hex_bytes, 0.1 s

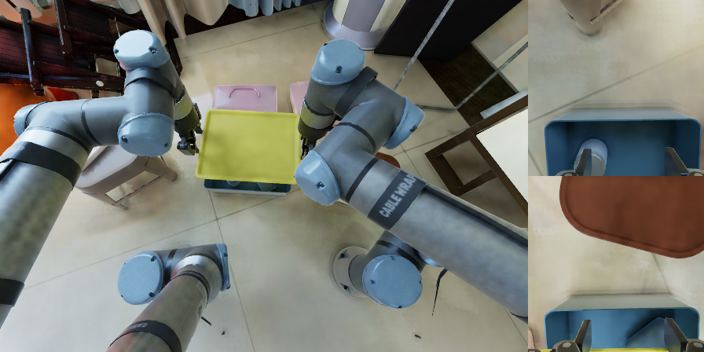R 121 561 275, 1 100 0, -7 0 -100, 63. L -203 561 296, -1 100 0, 7 0 100, 64. Camera 766, 0 95 31, 100 0 0

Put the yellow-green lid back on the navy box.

7F57FD80080080080046B80E8027FF800800800474
